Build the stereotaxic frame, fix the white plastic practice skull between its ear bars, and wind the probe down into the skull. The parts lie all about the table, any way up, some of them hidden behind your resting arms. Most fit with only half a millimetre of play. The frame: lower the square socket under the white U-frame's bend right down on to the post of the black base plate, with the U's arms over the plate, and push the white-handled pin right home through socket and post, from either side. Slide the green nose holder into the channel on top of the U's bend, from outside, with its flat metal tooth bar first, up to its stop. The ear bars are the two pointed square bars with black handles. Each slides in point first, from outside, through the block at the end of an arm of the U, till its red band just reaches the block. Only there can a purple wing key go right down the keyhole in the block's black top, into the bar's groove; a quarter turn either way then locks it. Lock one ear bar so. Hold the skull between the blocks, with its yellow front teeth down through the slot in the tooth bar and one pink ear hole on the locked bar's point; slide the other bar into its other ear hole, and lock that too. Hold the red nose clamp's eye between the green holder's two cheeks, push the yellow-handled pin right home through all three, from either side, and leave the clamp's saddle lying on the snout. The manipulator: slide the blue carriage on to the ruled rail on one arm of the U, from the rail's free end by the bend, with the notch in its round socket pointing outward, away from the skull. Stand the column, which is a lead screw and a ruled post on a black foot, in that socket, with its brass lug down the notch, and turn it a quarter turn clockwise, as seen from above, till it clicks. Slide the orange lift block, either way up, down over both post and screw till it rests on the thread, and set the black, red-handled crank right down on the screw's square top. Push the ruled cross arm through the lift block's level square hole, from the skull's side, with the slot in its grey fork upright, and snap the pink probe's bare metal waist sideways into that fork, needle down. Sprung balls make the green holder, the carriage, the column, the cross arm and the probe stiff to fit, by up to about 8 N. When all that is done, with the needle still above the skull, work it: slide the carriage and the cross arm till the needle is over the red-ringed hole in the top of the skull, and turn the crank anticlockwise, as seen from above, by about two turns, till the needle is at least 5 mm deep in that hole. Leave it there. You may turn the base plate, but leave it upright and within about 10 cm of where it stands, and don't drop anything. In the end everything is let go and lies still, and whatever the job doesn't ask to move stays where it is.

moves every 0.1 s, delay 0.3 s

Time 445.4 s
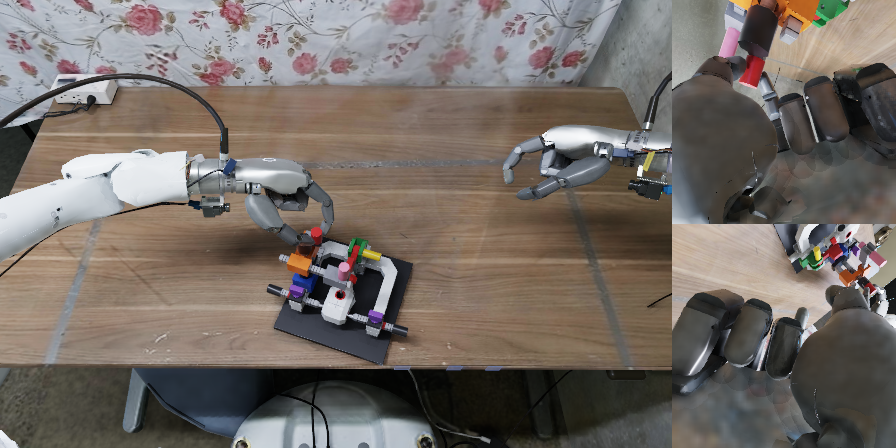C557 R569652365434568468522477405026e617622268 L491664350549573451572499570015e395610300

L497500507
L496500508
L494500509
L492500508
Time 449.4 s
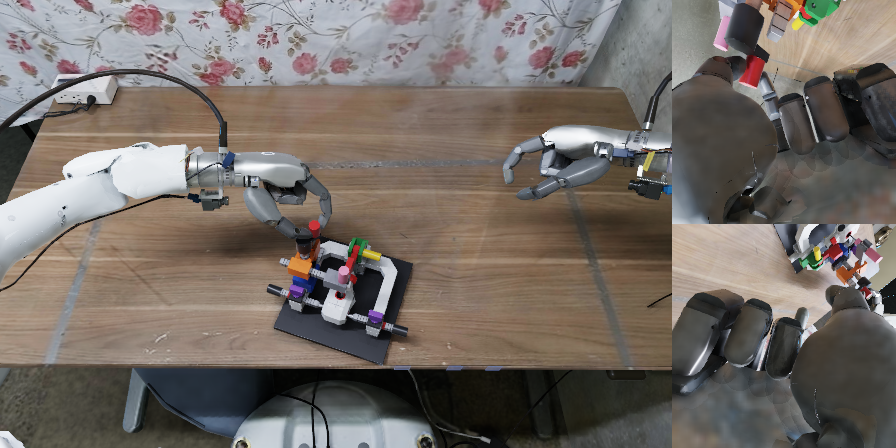C557 R569652365434568468522477405026e617622268 L490664354549573451572499570015e398614300

L490500503
L490500501
L489500498
L488500497
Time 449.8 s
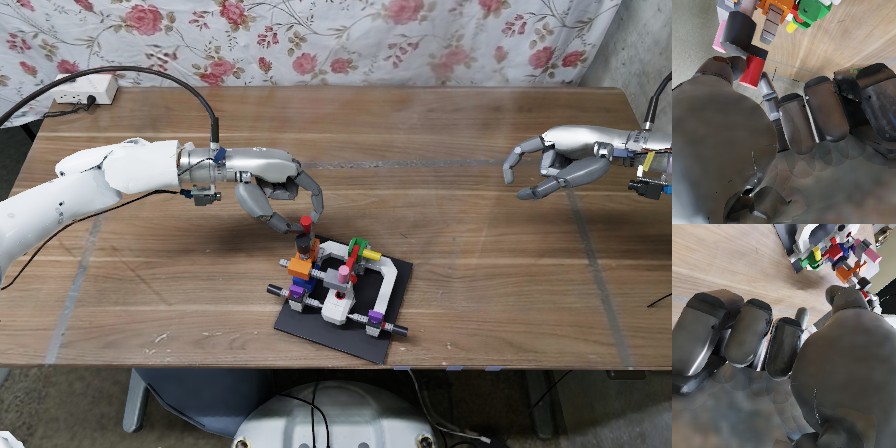C557 R569652365434568468522477405026e617622268 L486664356549573451572499570015e398614301

L490500495
L492500493
L494500491e492505490
L496500490e491505490
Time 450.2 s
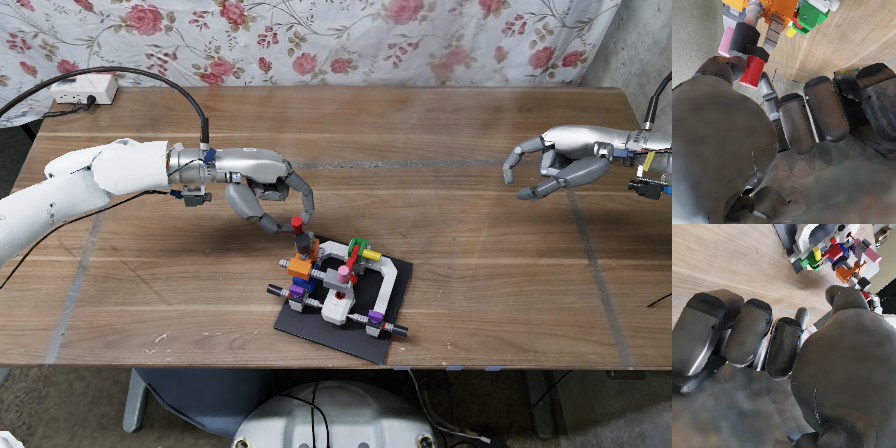C557 R569652365434568468522477405026e617622268 L482664355548573452572499570015e397614299

L498499490
L499500490
L501500490
L503500490
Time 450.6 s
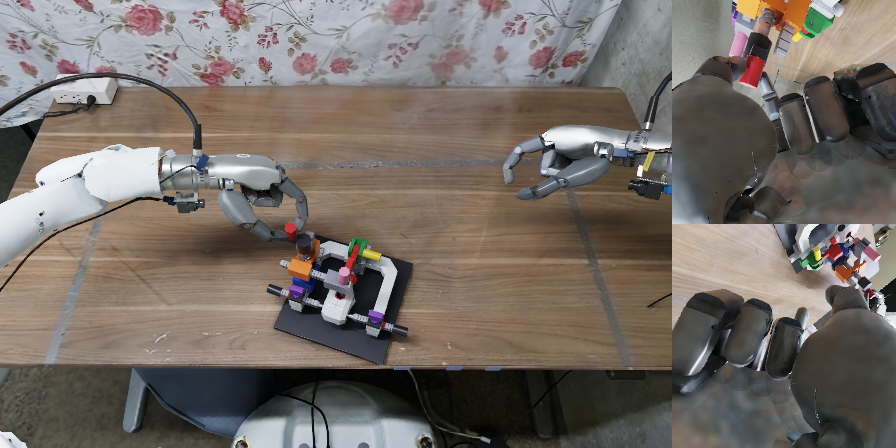C557 R569652365434568468522477405026e617622268 L481664351548573452572499570015e393615296

L504500491
L505500492
L507500493
L508500495
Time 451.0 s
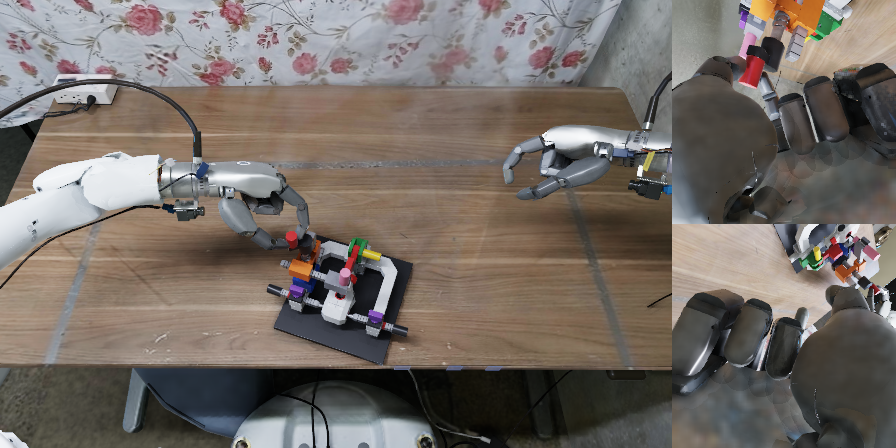C557 R569652365434568468522477405026e617622268 L482664347548573452572499570015e391614294

L509500497
L508500499
L509500501
L510500502
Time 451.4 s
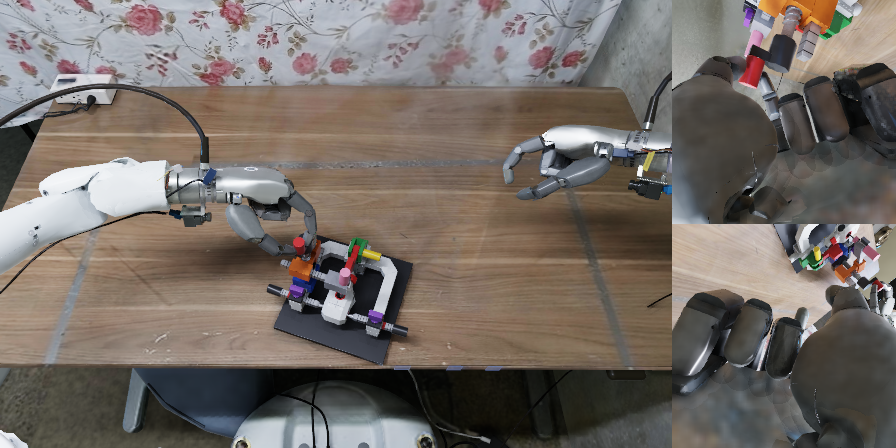C557 R569652365434568468522477405026e617622268 L485664345548573451572499570015e390614293

L509500504
L507499506
L506499508
L504500509
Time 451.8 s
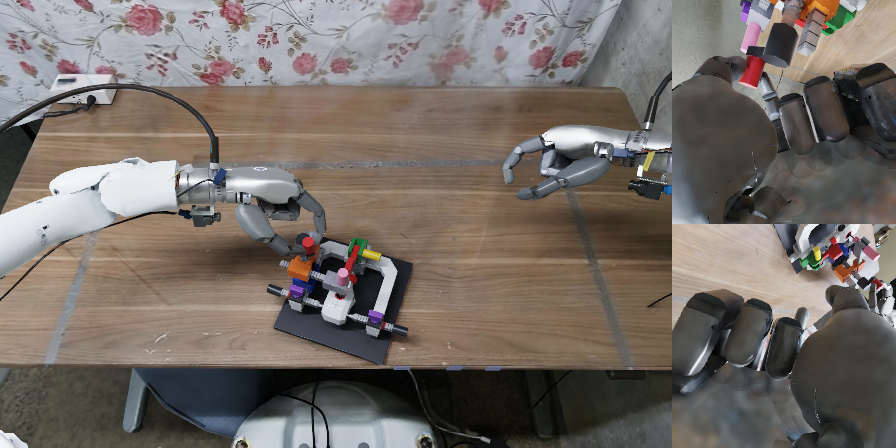C557 R569652365434568468522477405026e617622268 L489664346549573451572499570015e391614294

L502500510
L501499511
L499499511
L497499511
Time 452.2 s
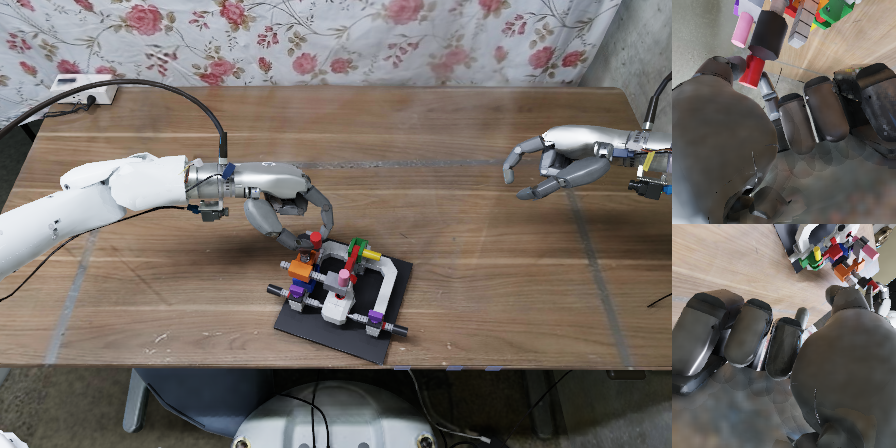C557 R569652365434568468522477405026e617622268 L491664349549573451572499570015e394615296

L497500507
L497500506
L496499506
L496499506
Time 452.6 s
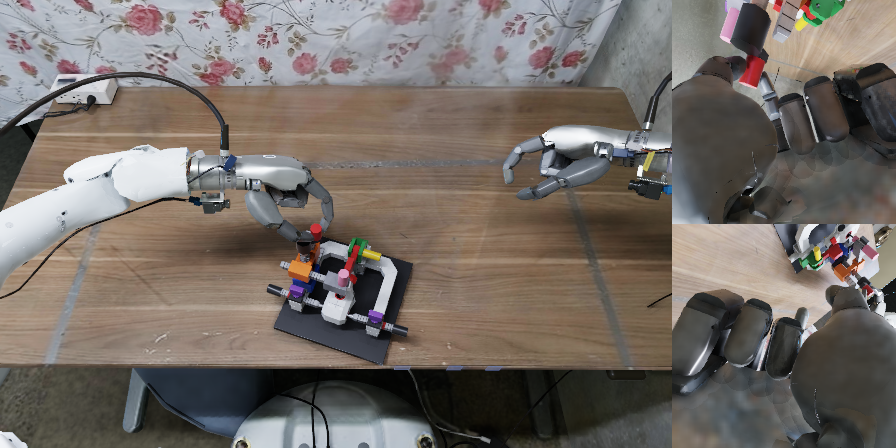C557 R569652365434568468522477405026e617622268 L491664353549573451572499570015e396616298

L495500505
L496500504
L495500504
L495500503
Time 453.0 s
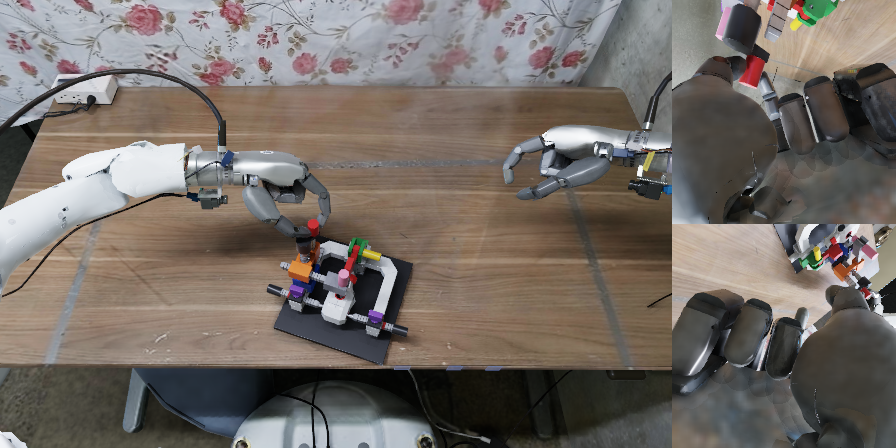C557 R569652365434568468522477405026e617622268 L489664354549573451572499570015e398616299

L496500503
L499500501e501505499
L499500501
hold
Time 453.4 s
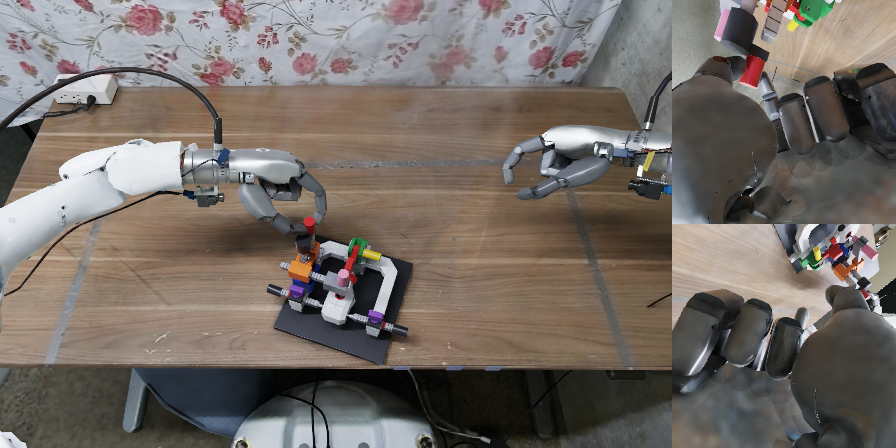C557 R569652365434568468522477405026e617622268 L488664355549573451572499570015e398616300

hold
L500500500500500500519
L500500500500500500519
L500499500500500500514
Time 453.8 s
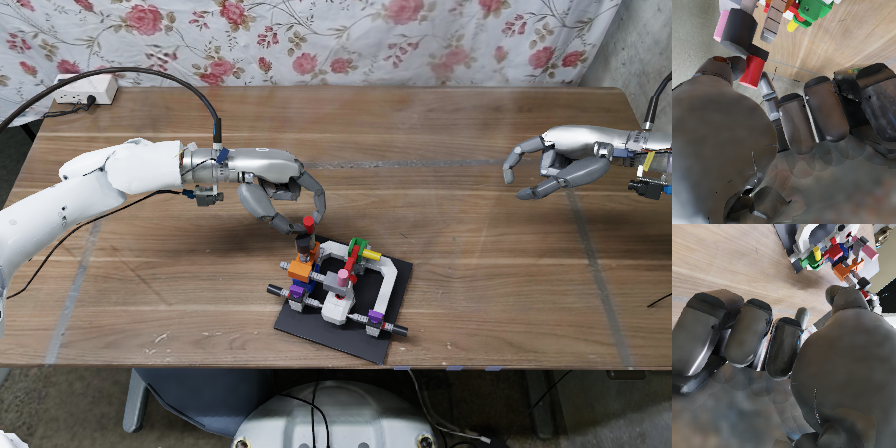C557 R569652365434568468522477405026e617622268 L488664355549573451572499570015e398617300

hold
hold
hold
hold
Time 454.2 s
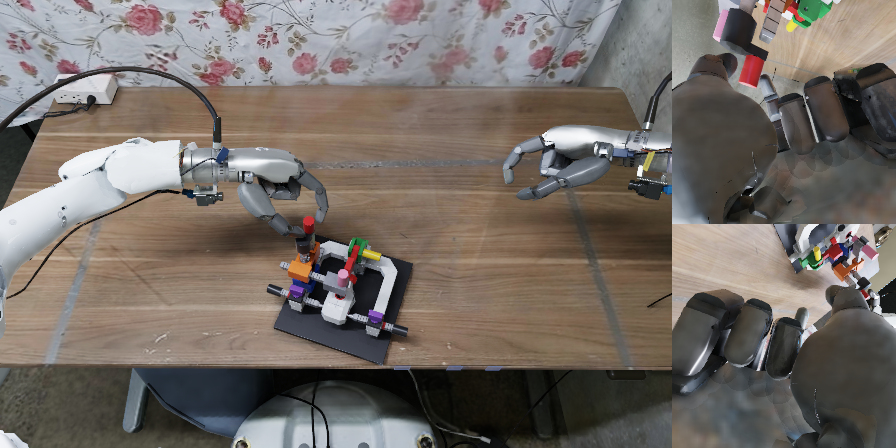C557 R569652365434568468522477405026e617622268 L488664355548573451572499570029e398617300

L497493502
L495486505
L489470512
L485458516
L489471512
L496491504
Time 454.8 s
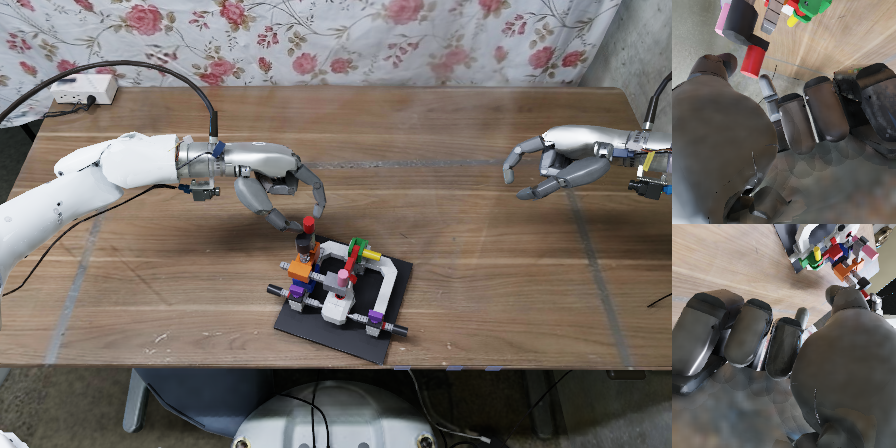C557 R569652365434568468522477405026e617622268 L486658357549572451572499570029e397615300

L499502499
hold
hold
hold
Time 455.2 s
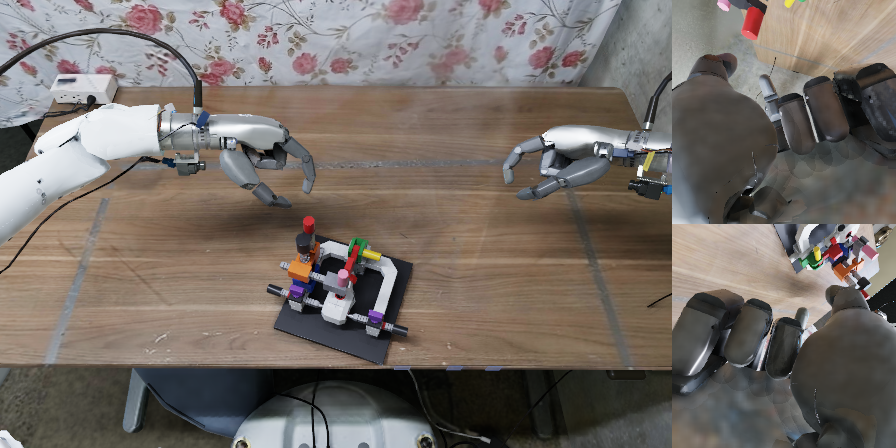C557 R569652365434568468522477405026e617622268 L483651360549573451572499570029e396611300

hold
hold
hold
hold
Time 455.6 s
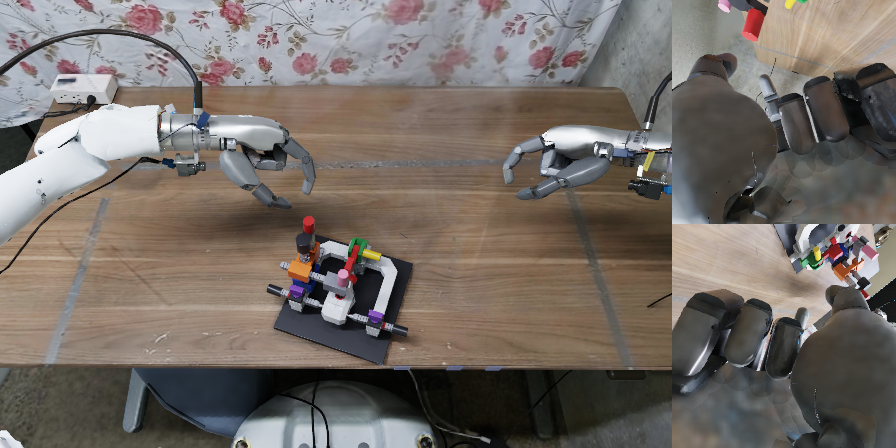C557 R569652365434568468522477405026e617622268 L483651360549573451572499570029e396611300

hold
hold
hold
hold
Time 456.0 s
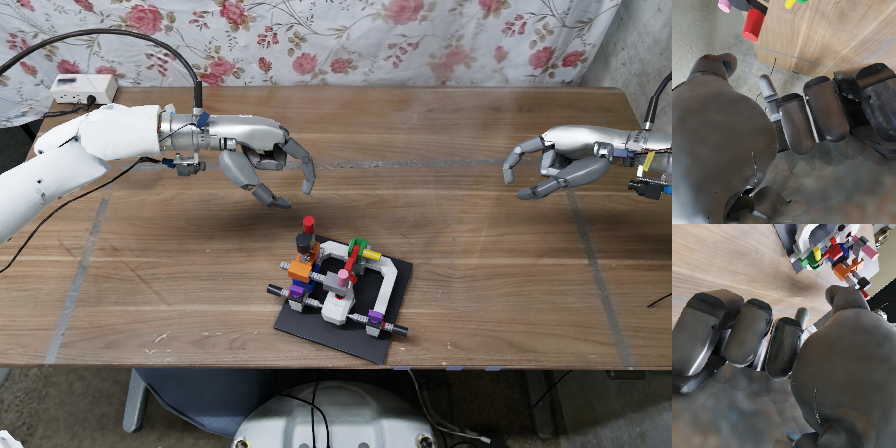C557 R569652365434568468522477405026e617622268 L483651360549573451572499570029e396611300

hold
hold
hold
hold
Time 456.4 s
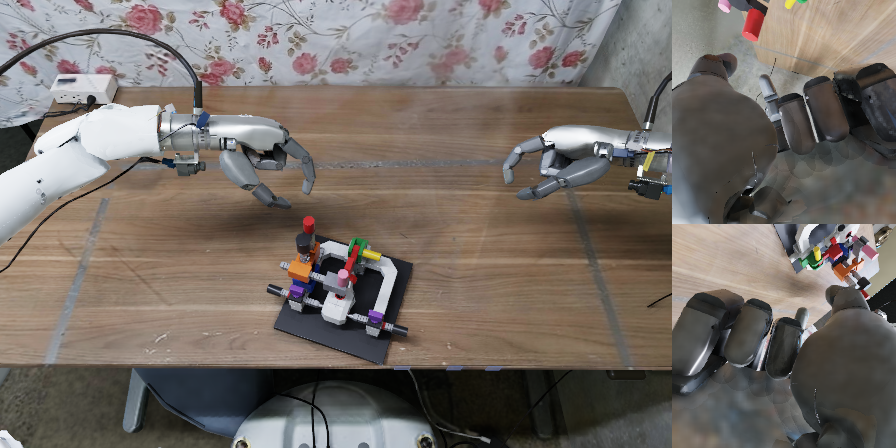C557 R569652365434568468522477405026e617622268 L483651360549573451572499570029e396611300

done
